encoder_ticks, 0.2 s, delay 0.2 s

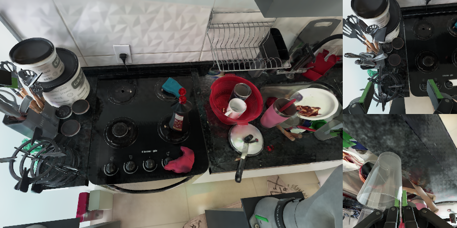R joints 63 -35 -129 -135 -1 149 62, 290 -799 102, 36 29 -89, -76 64 -10, 7. L joints -5 -62 -9 -160 -3 127 -6, 352 333 469, 49 0 -87, -3 -100 -1, 91. Camera 75 -15 790, 47 -9 -88, -10 -99 5
2764,1647,578,511,2040,3749,2749,7,1988,1345,1945,226,2009,3498,1980,91

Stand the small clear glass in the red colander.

2724,1678,624,508,2065,3710,2744,0,1988,1345,1945,226,2009,3498,1980,91
